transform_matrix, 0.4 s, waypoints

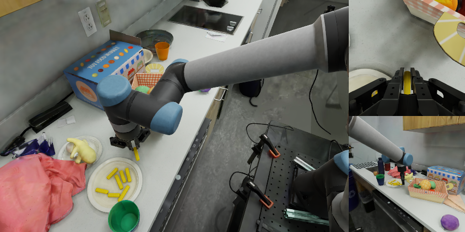R 618 182 56, 5 -6 -100, -66 -75 1, 11. Camera 335 411 631, 30 -56 -77, -88 -48 0
matrix: 0.748 -0.662 0.051 0.618 -0.660 -0.749 -0.060 0.182 0.078 0.011 -0.997 0.056; gripper: 0.011

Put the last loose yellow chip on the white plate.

matrix: 0.905 -0.419 0.075 0.636 -0.417 -0.908 -0.036 0.260 0.083 0.001 -0.997 0.078; gripper: 0.000
